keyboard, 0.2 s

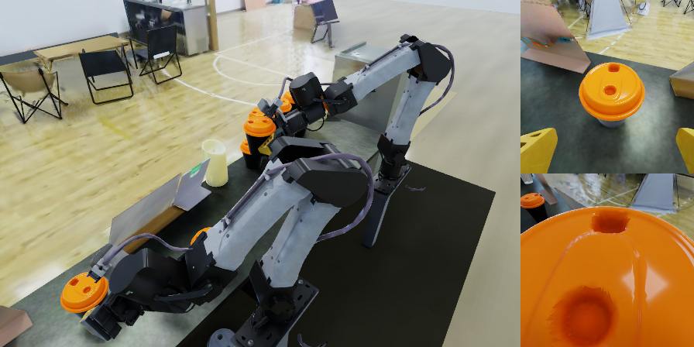R -1 460 749, -87 45 -20, -22 0 97, 73. L -285 543 337, -84 45 31, 34 -1 94, 93. Camera 663, 0 61 79, 100 0 0

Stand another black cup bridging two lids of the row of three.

R> d21 r19 w39 e7 x2
